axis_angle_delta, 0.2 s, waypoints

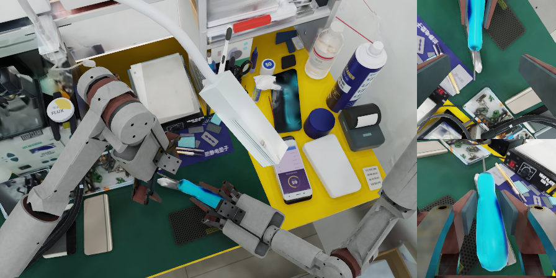R 461 26 70, 69 45 -57, 65 -73 22, 29. L 494 87 129, -12 -13 -98, -75 66 1, 78. Camera 277 70 808, 37 -12 -92, -31 -95 0

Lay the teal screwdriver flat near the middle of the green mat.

right position: 0.0 1.7 -0.1; rotation: -0.14 0.03 0.99 3.4; gripper: 1.3
left rotation: 0.92 -0.14 0.36 0.1; gripper: 7.8
